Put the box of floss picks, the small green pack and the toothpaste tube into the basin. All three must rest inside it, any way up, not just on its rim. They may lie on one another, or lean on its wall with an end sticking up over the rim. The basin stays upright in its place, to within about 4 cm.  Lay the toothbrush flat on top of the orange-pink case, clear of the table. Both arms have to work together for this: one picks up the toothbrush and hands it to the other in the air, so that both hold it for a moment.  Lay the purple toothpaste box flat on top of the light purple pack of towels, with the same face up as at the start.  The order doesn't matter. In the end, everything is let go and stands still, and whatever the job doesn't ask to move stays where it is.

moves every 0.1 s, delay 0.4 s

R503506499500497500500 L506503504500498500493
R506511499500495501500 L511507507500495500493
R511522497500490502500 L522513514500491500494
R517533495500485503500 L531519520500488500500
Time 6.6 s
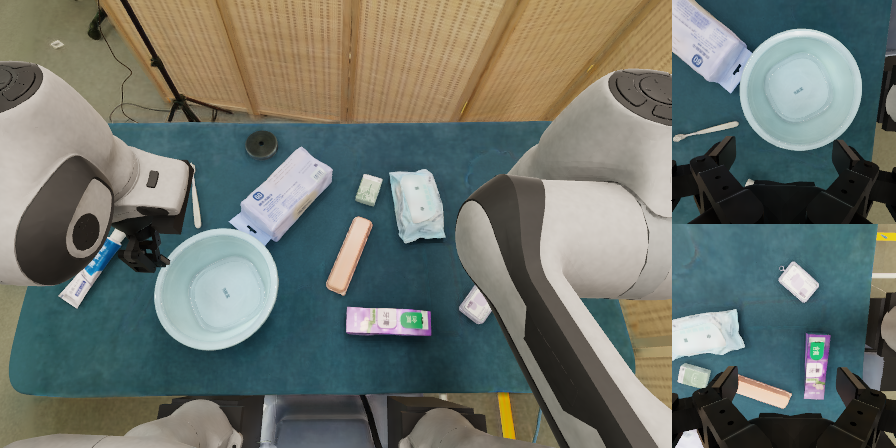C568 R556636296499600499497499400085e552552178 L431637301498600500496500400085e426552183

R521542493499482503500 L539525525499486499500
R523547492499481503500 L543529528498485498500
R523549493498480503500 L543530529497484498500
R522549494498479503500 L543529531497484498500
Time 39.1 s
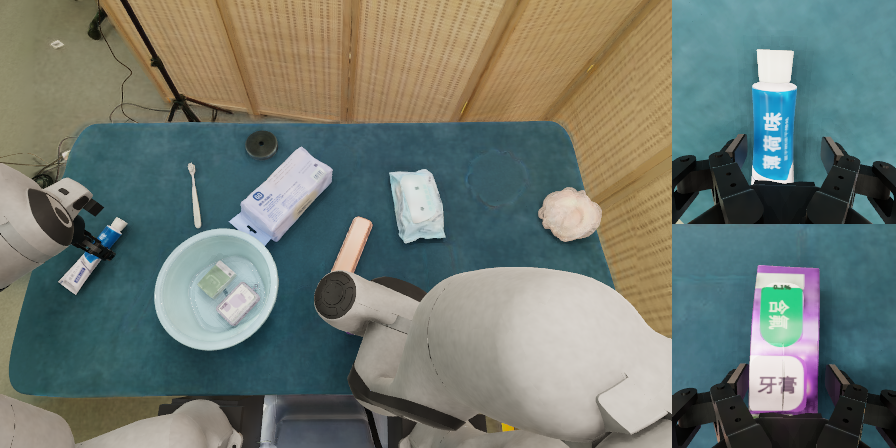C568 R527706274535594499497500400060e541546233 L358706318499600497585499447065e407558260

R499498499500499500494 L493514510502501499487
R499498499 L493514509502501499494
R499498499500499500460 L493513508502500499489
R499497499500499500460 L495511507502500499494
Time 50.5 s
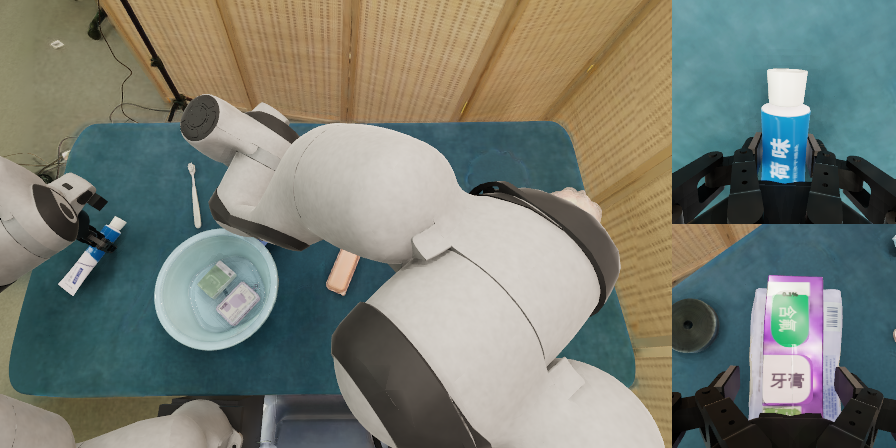C568 R467678356521594529577502437082e522564259 L360703321500600499586500449037e409556258

R511493465489524509500 L535461488501496499490
R512495465490524510500 L539469486501495499490
R513494466490525511500 L542474486501495500490
R513492465491525511500 L545482485501495500490
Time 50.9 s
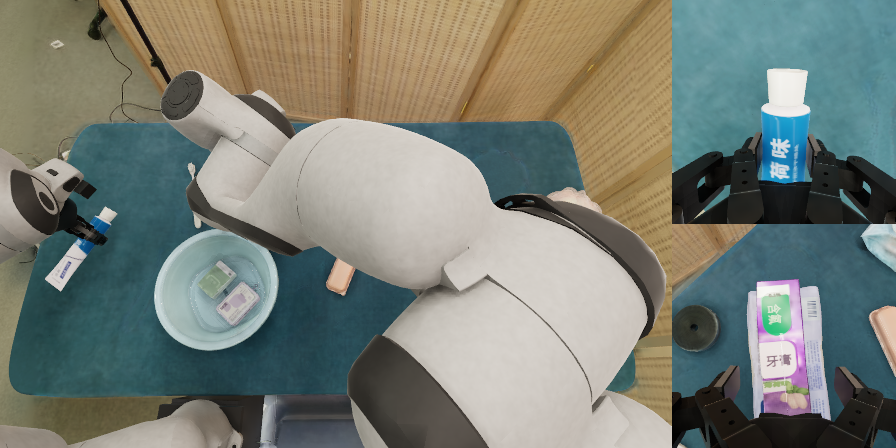C568 R467669351521595523569502427082e524560255 L363691321499600498587500451037e412551250

R512490465492524511500 L547487485501495500490
R511490464493524512500 L549492485501495499490
R510489464494524512500 L549494485501494499490
R510490465495524513460 L548495486502494500490
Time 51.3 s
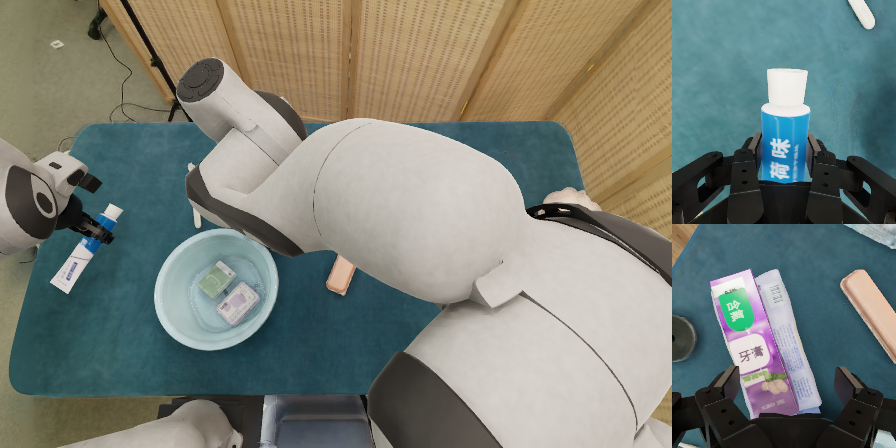C568 R471668343515598510546502411082e528556251 L375681317499600498590500456037e417546237

R510490466496524514460 L547495486502494500490
R511490467497524514462 L547495487502495500490
R511490468498524514476 L546495488502495500490
R511489468499524513490 L546495488503494500490
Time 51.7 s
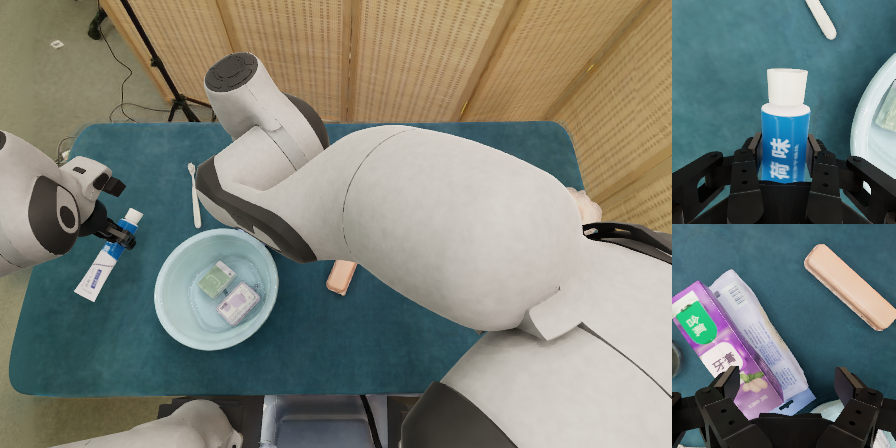C568 R474666336508600503526501403081e532553246 L387680313500600498592499461037e420545229

R511489467499524513500 L546496488503494500490
R511489467500524513500 L546496488503494500490
R511489468501524514500 L547496489503494500490
R511488468502525513500 L548496489503494500490
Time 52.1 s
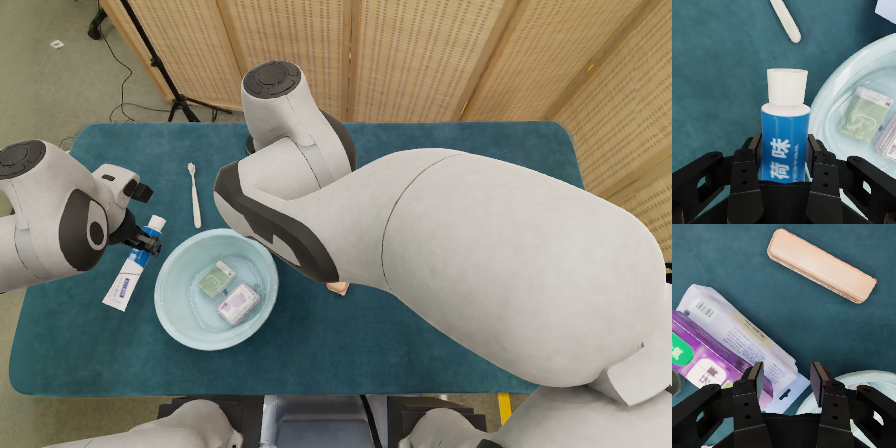C568 R478665328495600501499501400042e538548238 L402680309500600497595499468037e424544222

R512488468502525513500 L548496490503493499490
R512488468503524513500 L547503490503493498490
R511488469504524513500 L546509490503493497490
R510488469505523512500 L537520493503495497490
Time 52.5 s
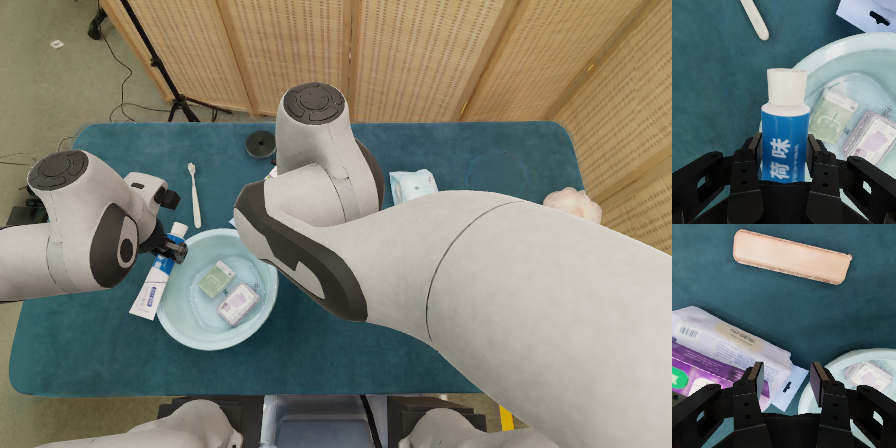C568 R481663321484599506474501403042e543545228 L415680304498600496596501473037e426543216

R508488469505522511500 L529527496503496498490
R504490473504517509500 L519527499503497498490
R503490475503515508500 L513529502502497497490
R502491478503514508500 L509529505501498497490
